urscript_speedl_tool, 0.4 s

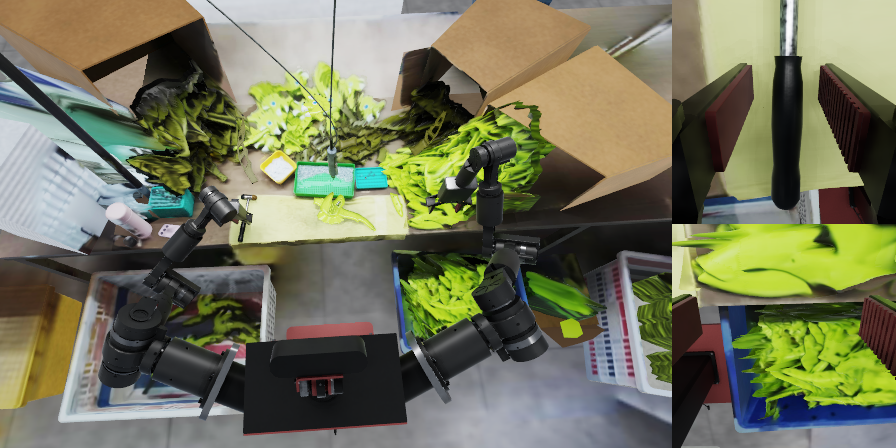R 381 1142 511, 2 100 2, 100 -2 3, 86. L -370 1255 519, 1 99 17, 100 0 -7, 40. Camera 1279, 0 93 37, 100 0 0

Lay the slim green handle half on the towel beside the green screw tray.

speedl(in_tool([0.000, 0.000, 0.000, 0.00, 0.00, 0.00]), a=5) # right
rq_move(0) # right
speedl(in_tool([0.006, 0.000, -0.039, 0.00, 0.00, 0.00]), a=5) # left
rq_move(132) # left
